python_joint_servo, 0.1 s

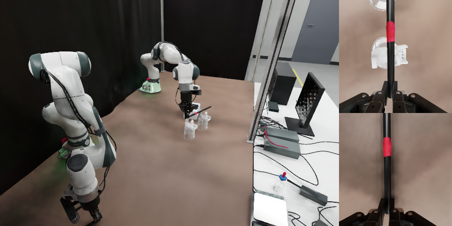R joints -23 18 -15 -141 12 158 66, 359 -837 17, 0 0 -100, -89 45 0, 11. L joints -44 56 -11 -52 9 122 -118, 554 -122 183, 15 -22 -96, 89 -40 23, 11. Camera 838 -1166 854, -31 80 -52, 93 37 0
right.servo_j([-0.406, 0.318, -0.269, -2.469, 0.205, 2.766, 1.158])
right.gripper.move(0.011)
left.servo_j([-0.775, 0.973, -0.191, -0.901, 0.154, 2.134, -2.056])
left.gripper.move(0.011)

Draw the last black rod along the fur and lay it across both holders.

right.servo_j([-0.404, 0.317, -0.271, -2.473, 0.203, 2.768, 1.158])
right.gripper.move(0.000)
left.servo_j([-0.774, 0.972, -0.191, -0.905, 0.152, 2.140, -2.055])
left.gripper.move(0.000)
